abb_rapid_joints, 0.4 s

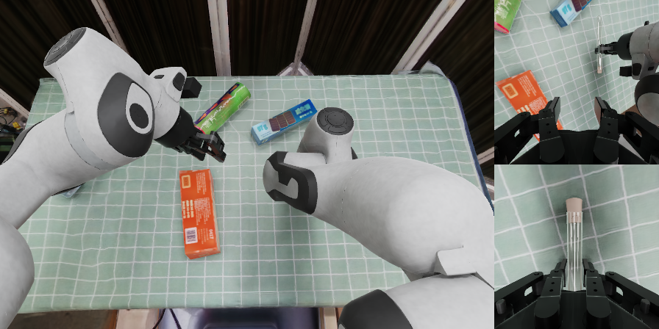R joints 25 24 -14 -132 13 154 147, 517 -168 24, 0 -1 -100, 21 98 -1, 19. L joints 15 -5 -23 -131 -36 122 -19, 480 76 255, -6 -46 -89, -23 -86 46, 46. Camera 233 2 844, 36 -1 -93, 2 -100 2
T_ROB_R: MoveAbsJ [25.4,24.0,-14.5,-131.8,13.0,154.4,147.2], vmax, fine, tool0;
T_ROB_R: g_MoveTo 18.8;
T_ROB_L: MoveAbsJ [14.6,-5.0,-23.5,-131.1,-35.9,122.1,-19.2], vmax, fine, tool0;
T_ROB_L: g_MoveTo 45.7;

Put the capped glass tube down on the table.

T_ROB_R: MoveAbsJ [25.9,25.1,-14.8,-131.1,13.9,155.4,146.4], vmax, fine, tool0;
T_ROB_R: g_MoveTo 0.0;
T_ROB_L: MoveAbsJ [14.6,-4.4,-23.5,-130.7,-36.0,122.3,-19.3], vmax, fine, tool0;
T_ROB_L: g_MoveTo 46.0;
